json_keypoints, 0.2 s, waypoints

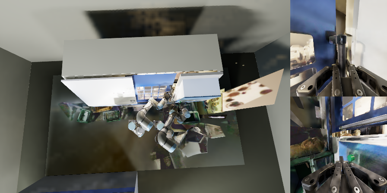R 325 -512 467, 50 4 -87, 87 5 50, 0. L 516 -353 552, 76 -59 -27, -55 -81 22, 28. Camera 162 34 2226, 16 0 -99, 2 -100 0
{"right": {"points": [265.9, -515.8, 571.6, 316.7, -512.0, 462.5, 334.0, -511.0, 472.4]}, "left": {"points": [425.0, -282.0, 584.8, 503.2, -372.1, 557.6, 529.3, -333.5, 547.0]}}

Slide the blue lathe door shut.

{"right": {"points": [283.9, -516.5, 576.4, 334.9, -512.7, 467.4, 352.2, -511.7, 477.4]}, "left": {"points": [425.4, -309.5, 584.0, 504.0, -399.0, 556.6, 529.7, -360.8, 546.1]}}
